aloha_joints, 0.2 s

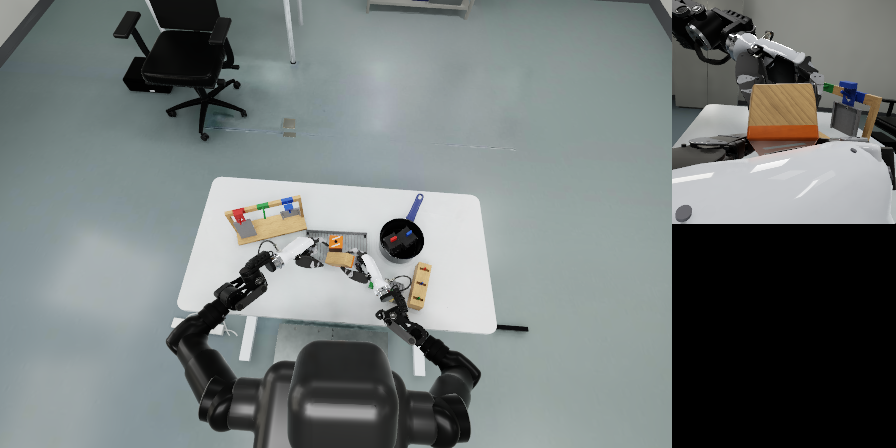R joints 24 -18 37 91 -68 -26 -6, 429 -10 107, 18 98 9, 97 -19 14, 42, tips -53 105 197, -55 182 186, -63 128 153, -84 130 144, -104 131 134. L joints -35 31 -42 -86 77 -9 1, 441 60 116, -13 -95 -29, 97 -18 14, 60, tips 39 112 194, 40 194 190, 56 130 159, 76 134 150, 96 137 141. Camera 67 10 1147, 43 2 -90, 7 -100 2
[-0.618, 0.536, -0.725, -1.501, 1.351, -0.149, 0.026, 0.65, 0.039, 0.112, 0.194, 0.040, 0.194, 0.190, 0.056, 0.130, 0.159, 0.076, 0.134, 0.150, 0.096, 0.137, 0.141, 0.413, -0.306, 0.648, 1.591, -1.183, -0.450, -0.101, 0.43, -0.053, 0.105, 0.197, -0.055, 0.182, 0.186, -0.063, 0.128, 0.153, -0.084, 0.130, 0.144, -0.104, 0.131, 0.134]

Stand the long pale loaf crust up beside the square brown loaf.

[-0.568, 0.532, -0.756, -1.488, 1.257, -0.152, -0.011, 0.69, 0.039, 0.113, 0.194, 0.040, 0.193, 0.191, 0.056, 0.130, 0.159, 0.076, 0.134, 0.150, 0.096, 0.137, 0.141, 0.413, -0.306, 0.648, 1.591, -1.183, -0.450, -0.101, 0.00, -0.053, 0.105, 0.197, -0.055, 0.182, 0.186, -0.063, 0.128, 0.153, -0.084, 0.130, 0.144, -0.104, 0.131, 0.134]
